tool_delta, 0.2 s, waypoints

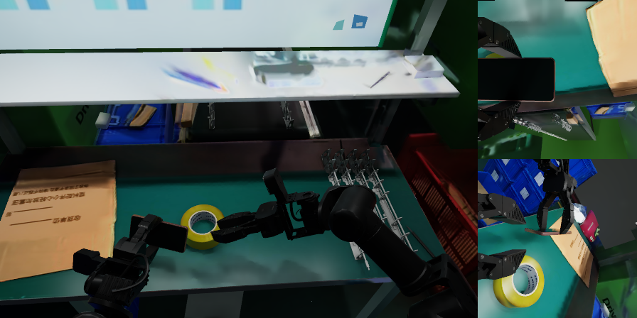R -30 752 470, -88 47 5, 26 39 88, 46. L -203 792 484, 19 56 80, 15 -83 55, 76. Camera 911, 2 72 70, 100 -3 0

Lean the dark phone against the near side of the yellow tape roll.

R501495500502501501499 L481502497494500499479
